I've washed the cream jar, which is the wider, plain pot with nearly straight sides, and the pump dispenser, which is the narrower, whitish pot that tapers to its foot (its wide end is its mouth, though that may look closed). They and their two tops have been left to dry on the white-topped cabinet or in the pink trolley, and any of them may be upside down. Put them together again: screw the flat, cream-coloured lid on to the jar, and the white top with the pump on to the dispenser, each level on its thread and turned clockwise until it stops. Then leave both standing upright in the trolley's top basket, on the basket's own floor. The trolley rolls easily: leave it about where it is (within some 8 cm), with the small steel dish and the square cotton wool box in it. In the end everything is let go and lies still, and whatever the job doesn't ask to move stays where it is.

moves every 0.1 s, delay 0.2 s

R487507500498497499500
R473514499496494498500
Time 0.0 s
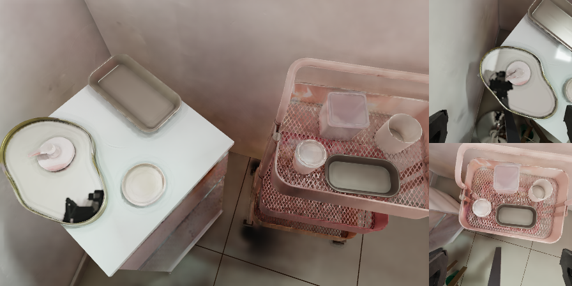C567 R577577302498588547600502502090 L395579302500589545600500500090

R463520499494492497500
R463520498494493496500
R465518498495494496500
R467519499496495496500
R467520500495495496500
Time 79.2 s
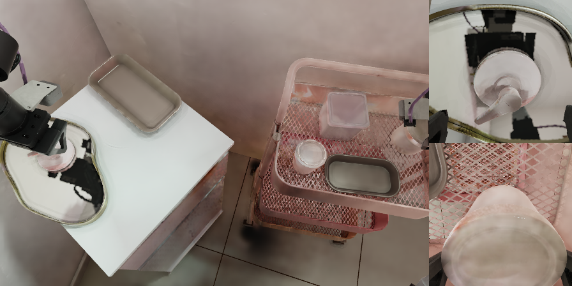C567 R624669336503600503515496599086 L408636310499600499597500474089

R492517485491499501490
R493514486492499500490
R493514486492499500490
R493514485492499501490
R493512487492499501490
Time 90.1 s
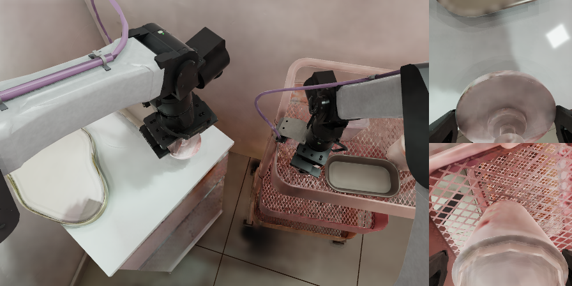C567 R554677322503600496545502589089 L478641312500600499578501562073

L501521498
L499519497
L497519497
L497519497
L497519497
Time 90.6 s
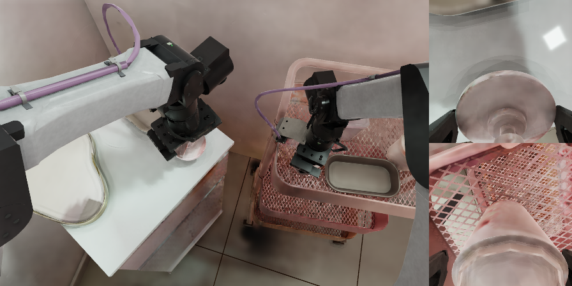C567 R554677322503600496545502589089 L479646312500600500578500563073

L497518497
L496518496
L496517496
L496514496
L496512496
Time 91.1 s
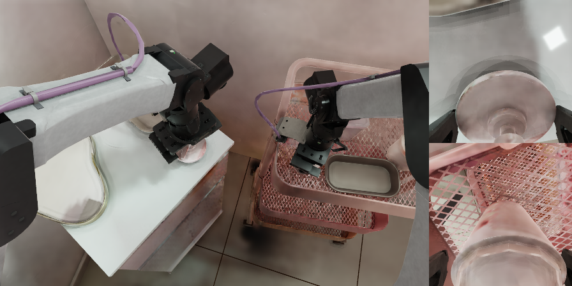C567 R554677322503600496545502589089 L479649313500600500578500563073

L496510496
L496509496
L496509496
L496509496
L496508496
L497506497
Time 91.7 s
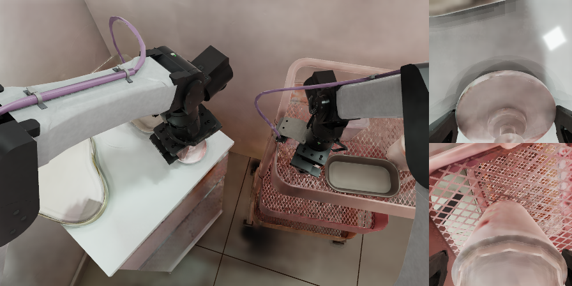C567 R554677322503600496545502589089 L479651312500600500578500563073

L498504498
L498503498
R501500500500500500471 L498502498499499500517
R502500500500500500471 L498501498499499500517
R502500500500500500484 L498498498499499500514
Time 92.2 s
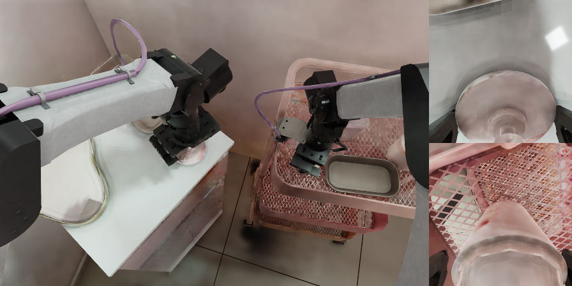C567 R554677322503600496545502589076 L479651312500600499577501563076

R502500500500500500486 L499494499
R502485500500500500486 L499482499
R502471500500500500486 L499470499
R502457500 L499453500
R501444504 L501439502
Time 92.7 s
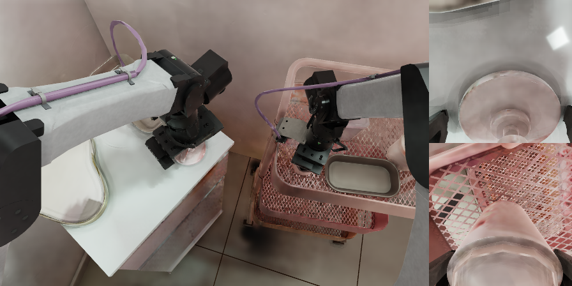C567 R554676321503600493545505589075 L478651311498600497577503564089

R500436509505501500490 L498439500502499490500
R500436508504501500490 L492445496502499482500
R498440503 L489451492502499475500
R496444499 L491456499504498471500
R486448495501502508490 L497459504507499468500
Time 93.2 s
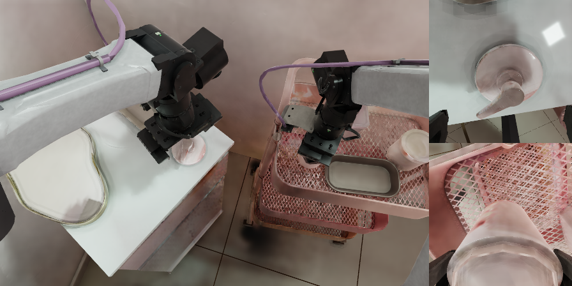C567 R554659323503600495545503589075 L476636309508600497575496566089

R478449493502503517490 L503460505510501467500
R468451492503504524490 L505459505512502466500
R461452493503505527490 L506456506514502466500
R469463496503504521490 L508462508512503474500
R468464496503504522490 L508461509514503474500
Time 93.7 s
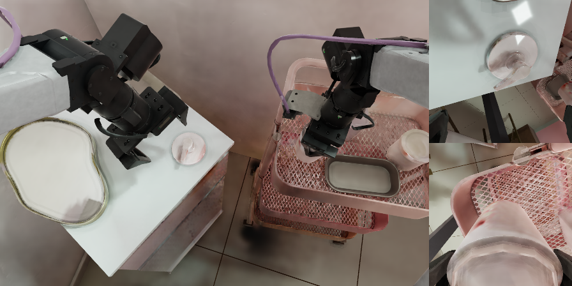C567 R547645320486599494544512589075 L471629306539592502566471569089

R465462496504505524490 L507460508515503473500
R470465497504504521490 L503466505513502478500
R466461496505504523490 L502460507515502476500
R462461494504504526490 L504456508518503474500
R468467494503504522490 L502463506515503478500
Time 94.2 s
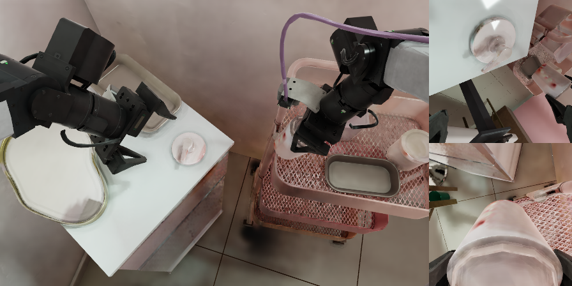C567 R537636319464593496544521587075 L471623306559580510556450567089

R465463496505504524490 L502458507517503476500
R461459498506504526490 L503455507519503474500
R466463498506503523490 L501460505517503478500
R462459499507502525490 L501456505519503477500
R459456499508502528490 L501452506521503475500
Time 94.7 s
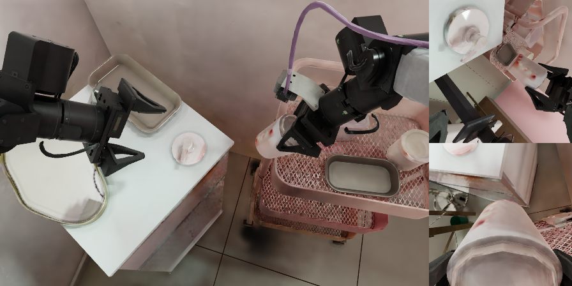C567 R528629315444583497542532585075 L469617305575563518541433562089

R466462499507502524490 L500458504518503479500
R462457498508502527490 L499454504520503478500
R460452499508502529490 L499450505522504476500
R466457500508501525490 L498456503520504479500
R463452500509500527490 L498454502520507479500
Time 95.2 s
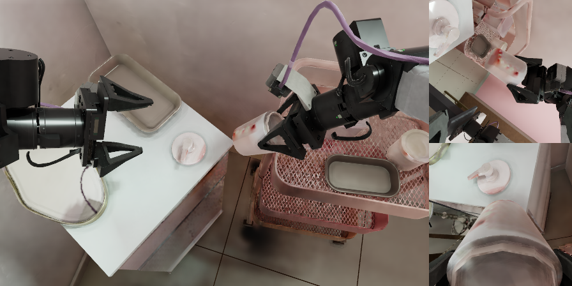C567 R518622313427568501538539584075 L468611306587543525525419553089

R461448501510500530490 L498450501522511478500
R467454499509500526490 L498456499520510482500
R464448499510499528490 L498461497518515483500
R462443500511499530490 L499465495516520484500
R468447500511499527490 L498471496514517487500
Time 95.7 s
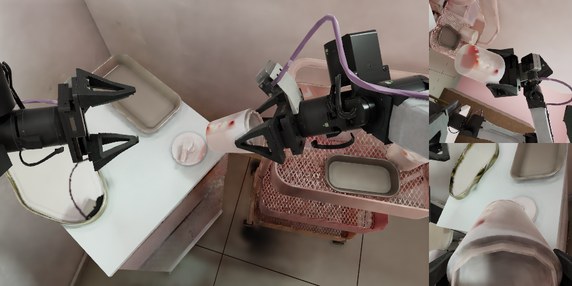C567 R507616311414550505532546583075 L467603307595521524510409541089

R469444499512497527490 L498469495514518487500
R472443501513496526490 L499465494516519488500
R474444499514495525490 L497467495516518489500
R478449497514495521490 L497470496515515491500
R482454496513494519490 L497472496514511493500
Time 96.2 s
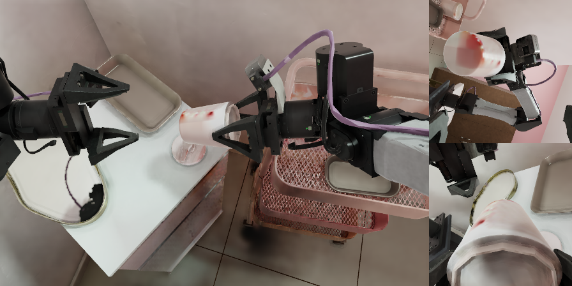C567 R496608311404528508522552582075 L466600306600507507503408538089

R485461497511494516490 L498475497513507496500
R486466496510493515490 L498477498513504497500
R488469494510493513490 L498480499512503498500
R490470493510494512490 L497481500512502498500
R491470493510494512490 L498484500510501498500
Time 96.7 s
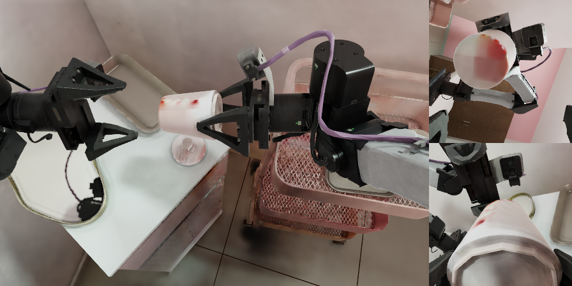C567 R490601311401514505511552584075 L466597305600502499502406535089

R491471493510494511490 L498488500507500499500
R492474493510495510490 L499492499505500499500
R494475494510496508490 L500495500
R496476495510498507490
R498478495510498506490
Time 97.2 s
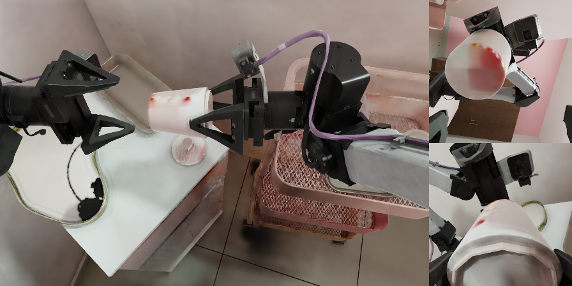C567 R487598310400506500504553585075 L466593305600500498501403526089

R498480496509499505490
R498481496509499505490
R499482496509499505490
R499483497509499505490
R500486497508500504490
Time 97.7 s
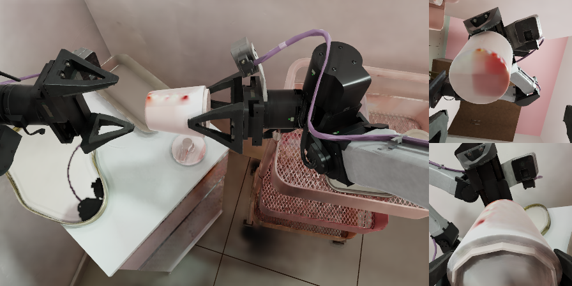C567 R487596310400504500502551586075 L466593305600500498501403525089

R500489498506500503490
R500492498504500502490
R500494500503500501490
R501496500
R501497500
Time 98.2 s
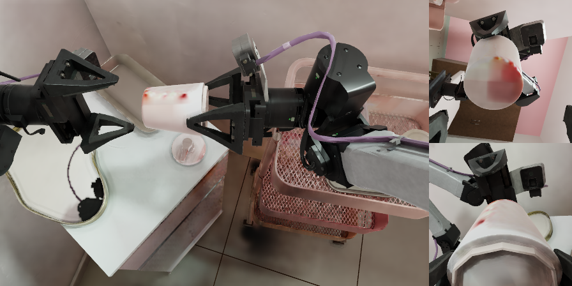C567 R487593309400501499499546589075 L466593305600500498501403526089

R501497500
R501498500
R500499501
hold
hold
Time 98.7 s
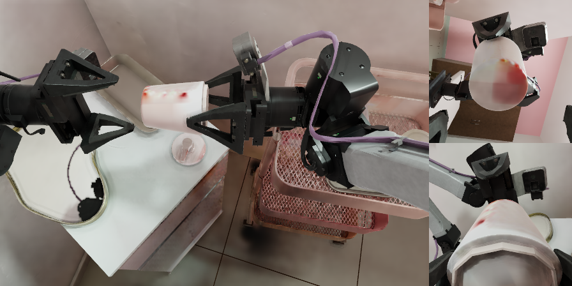C567 R487592309400500499499545589075 L466593305600500498501403526089

hold
L501502500499501501500
L503503501
L504504501
L504505501
L508505500
L511505500
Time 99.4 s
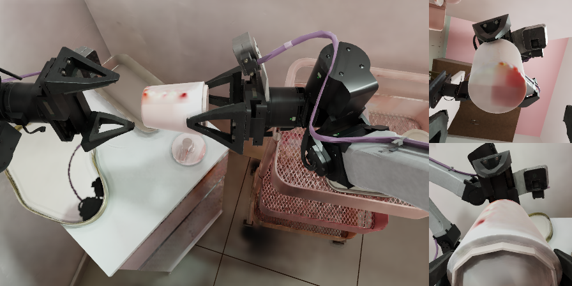C567 R487593309400501499499546589075 L466593306600501498501403526089

L518505500
L522505501
L526504501
L526504502
L524504503
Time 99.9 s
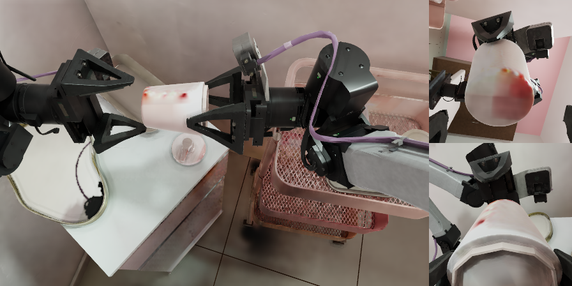C567 R487593309400501499499546589075 L474594305600501496502403526089

L521504503
L518503504
L512503503
L510503503
L509503502
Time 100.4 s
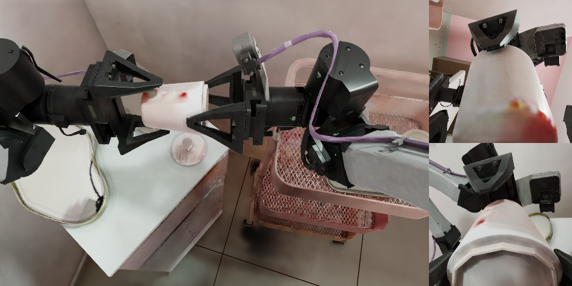C567 R487592309400501499499546589075 L481594305600501497502403526089

L510503502
L511503501
L511504501
L510504501
L507504501
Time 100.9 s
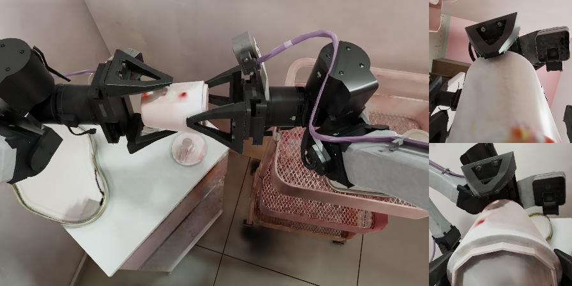C567 R487592309400501499499546589075 L484594305600501497502403526089

L504503502
L502503501
L502503501
L502503501
L502503500
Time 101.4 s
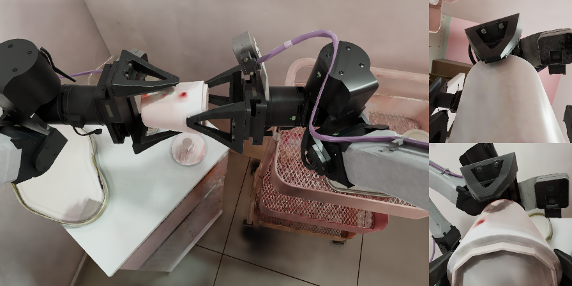C567 R487592309400501499499546589075 L485594306600501498502403526089

L502502500
hold
hold
hold
hold
L500500500500501501463
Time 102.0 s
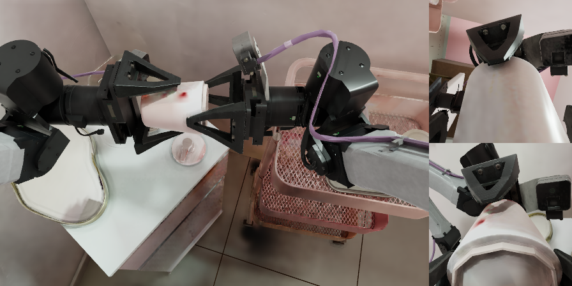C567 R487592309400501499499546589075 L486595306600501498502404526089

L500500500500501500463
L500500500500501500480
L500500500500501500484
L500500500500500500484
L500500500500500500484
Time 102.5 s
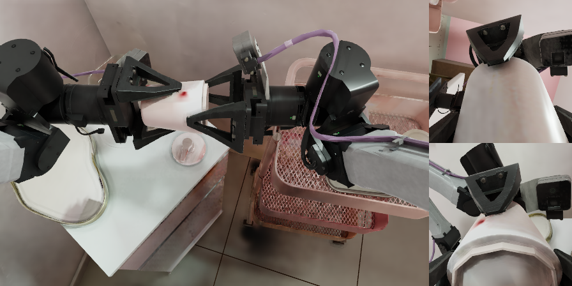C567 R487592309400501499499545589075 L486594306600501498502403526069

R500501499500500500516
R500501499500500500516
R500501499500500500513
R500502499 L499497499
R505503499 L496496499
R510503499 L493496500
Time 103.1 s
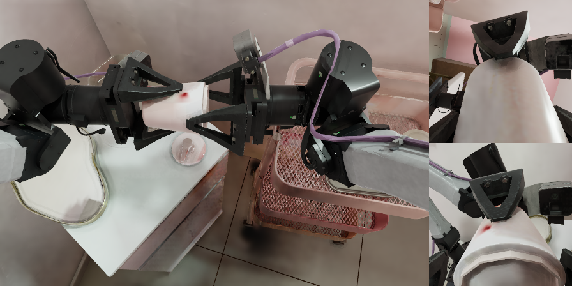C567 R487592309400500499499544590089 L486596306600502498502404528069

R523503499 L484496500
R533503497 L475496499
R526509496497499494500 L463496499502496500490
R511513492496498488500 L456495497502492500490
R499518491494497484500 L455493494503490499490
R494522492492497482500 L455492495504488499490
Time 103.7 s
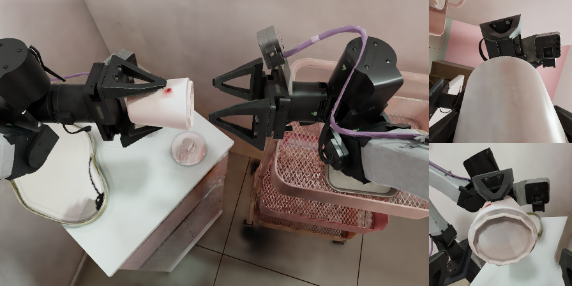C567 R495593312400504502504544590089 L476597308600502504501405530069

R494530494490499480500 L455494496504488499490
R496534494489501479500 L457494497504488499490
R497534494489502478500 L457492497504487499490
R498536494489502477500 L457493497504487500490
R498536495489502478500 L458493496503488500490
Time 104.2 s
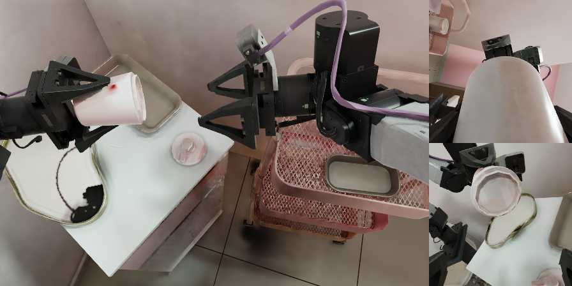C567 R491597312403524500511545589089 L458596310597502523495404529069

R498538495488503477500 L457494497503488500490
R499538495488503477500 L457498496502488500490
R500535495489503478500 L459500495501488500490
R499536496489504475500 L474499494501493500490
R499539496489504472500 L490498493
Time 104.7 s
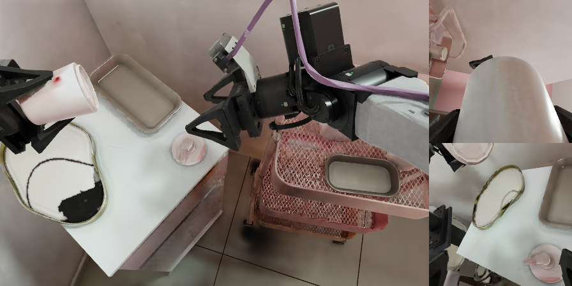C567 R488605313411546500524546585089 L439595312590501544489404525069

R498540496489505470500 L499498492
R500542495489506469500 L502499492
R502543495488507468500 L501499493
R503542495488508468500 L501499493
R504541495489509467500 L501498494
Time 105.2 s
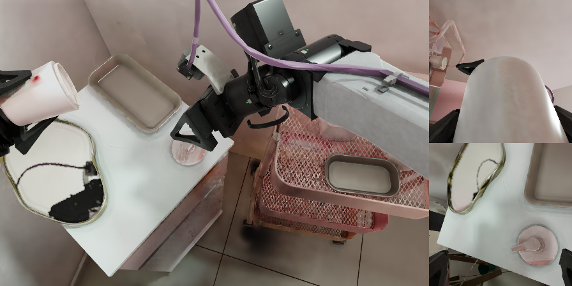C567 R483615314430571500541540582089 L436595312588501547488404524069

R506541494489510467500 L501498496
R507540494490510467500 L500499498
R509540494490511466500
R511537493491511468500
R513533492491510470500
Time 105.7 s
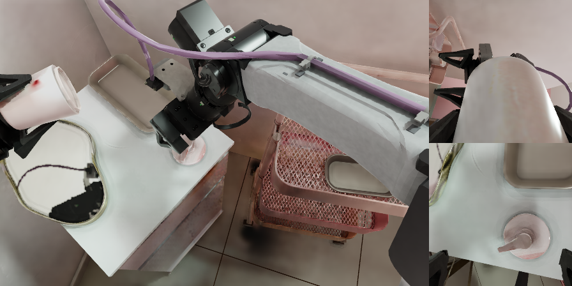C567 R478626316458591501558526577089 L437594310589501545489404524069

R515528490492509473500
R517521490493507480500
R518518489493507482500
R517517489493506484500
R512517491494506484500
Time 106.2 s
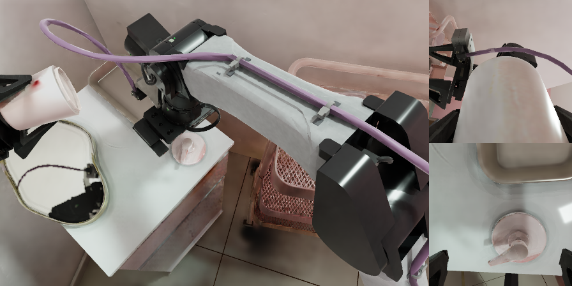C567 R477633316480598501568513572089 L437594310589501545489403524069

R511519490494505484500
R512519488493505483500
R513517488494504484500
R515514488494504487500
R517511488494503489500
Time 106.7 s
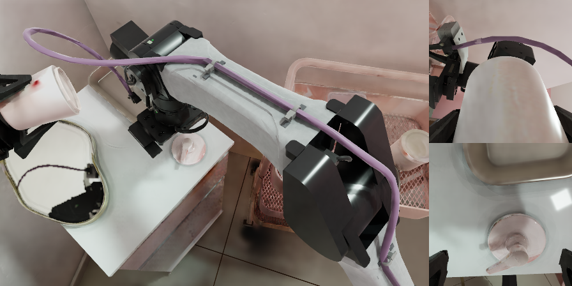C567 R476636318491600502572506570089 L437594310589501545489403523069

R516508489494503491500
R514508490495503493500
R513509490495502493500
R513509490494502493500
R512509490495502494500
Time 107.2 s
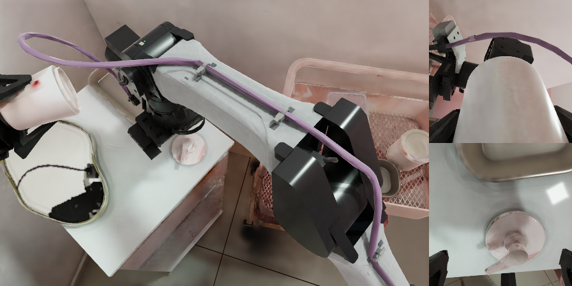C567 R477637317495600501573503568089 L437594310589501545489403523069

R509507493496501495500
R505503496498501498500
R503502498
hold
hold
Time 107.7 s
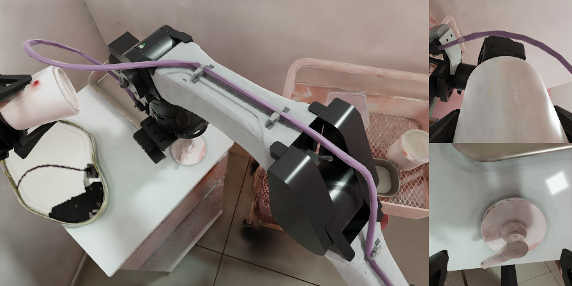C567 R479638315500600497574502567089 L437594310589501545489403523069

hold
hold
hold
hold
hold
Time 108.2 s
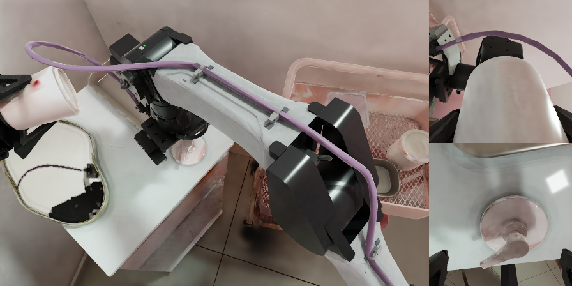C567 R480639314501600496574502567089 L437594310589501545489403523069

R500500502
R503502503
R504503504
R505502505
R502502507
R500503507502499502500
R498507506502499502500
R498509505502498502500
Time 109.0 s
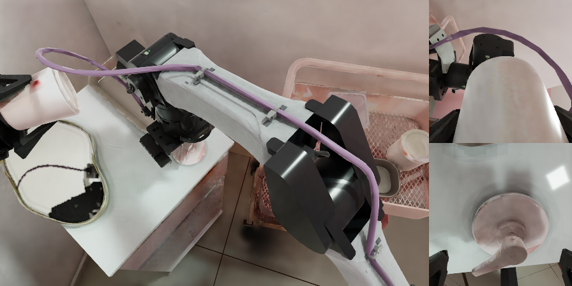C567 R482643314502600495575502566089 L437594310589501545489403523069

R498511504502498502500
R498507504502498502500
R497505505502499502500
R497504506502499502500
R497506505
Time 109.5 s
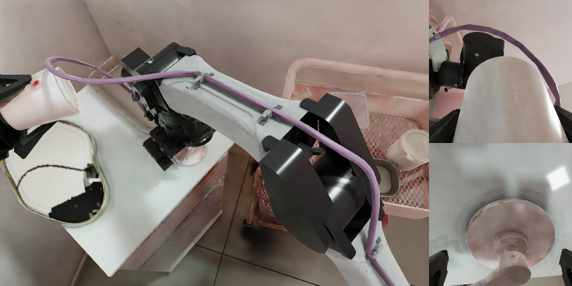C567 R482647314502600495574502567089 L437594310589501545489403523069

R498509504
R499510503
R499509503
R500506503
R499504503
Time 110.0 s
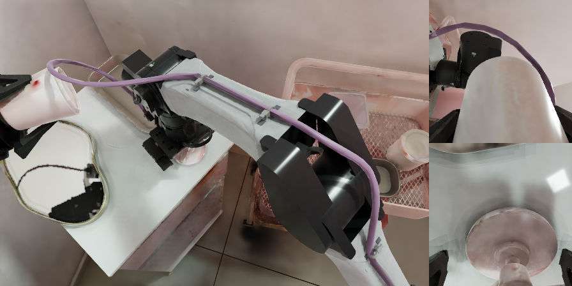C567 R482649314501600496574502567089 L437594310589501545489403523069

R500503502
R500503502
R500503502
R500502502
R500501502
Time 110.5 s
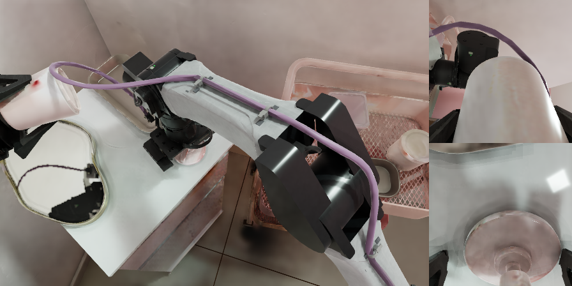C567 R481649315500600496574502567089 L437594310589501545489403523069

hold
hold
hold
hold
hold
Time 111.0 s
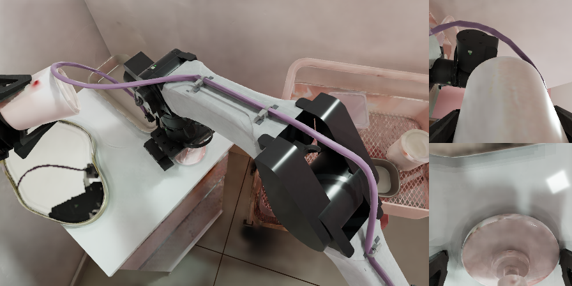C567 R482650315500600496574502567089 L437594310589501545489403523069

R500499501500500500470
R501499502500500500470
R501499502500500500483
R500499502500500500487
R504489501500500509487
R507479499501500517487
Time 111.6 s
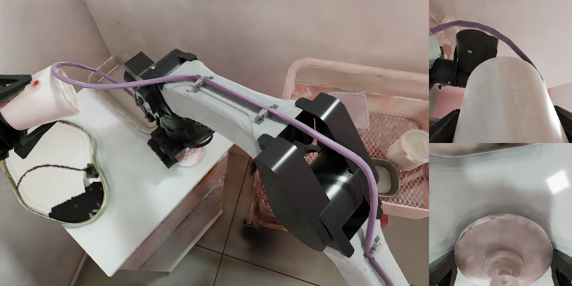C567 R482650315500600496574502568073 L437594310589501545489403523069

R511470497501500524490
R510461498501500527490
R499453501504499532490
R491447502506497535490
R489446500506497536490
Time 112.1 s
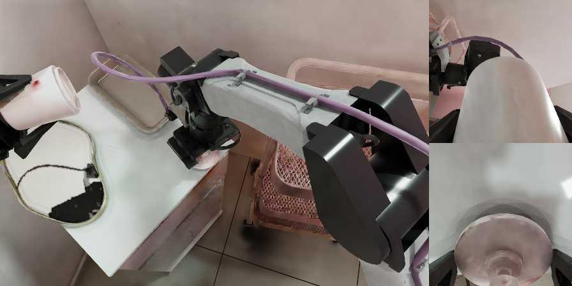C567 R491646313482598493574518564073 L437594310589501545489403523069

R490446499506497536490
R492448498506497535490
R493447497506496535490
R493445497506496536490
R494444497506496536490
